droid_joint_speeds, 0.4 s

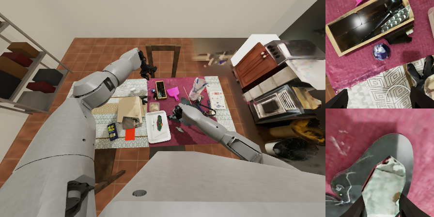R joints -18 -27 56 85 57 -19 75, 432 -76 48, 1 -3 -100, 88 47 -1, 36. L joints 65 26 -80 -42 -1 -6 73, 748 192 239, -7 -26 -96, -96 29 -1, 65. Torso joints -126. Base. Head 0 68. Camera 163 62 904, 38 1 -93, 0 -100 0

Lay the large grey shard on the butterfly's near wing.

[0.01, 0.00, 0.00, -0.04, 0.01, -0.01, -0.07, 0.67, 0.00, 0.00, 0.00, 0.00, 0.00, 0.00, 0.00, 0.27, 0.000, 0.000, 0.000, 0.000, 0.00, 0.00]
